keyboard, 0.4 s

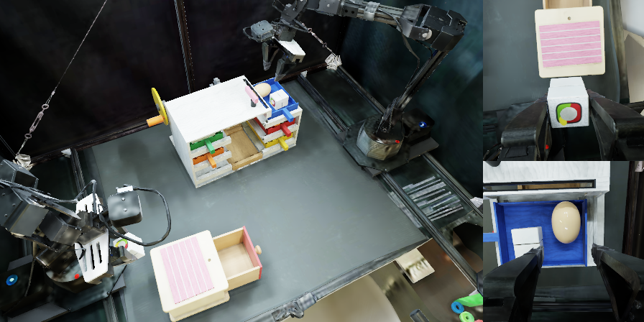R 89 651 806, -34 92 -19, -45 2 89, 51. L -218 628 254, 40 90 16, 35 0 -94, 37. Camera 889, 0 80 59, 100 0 0

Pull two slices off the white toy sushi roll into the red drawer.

R> a17 f24 s8 L> x7
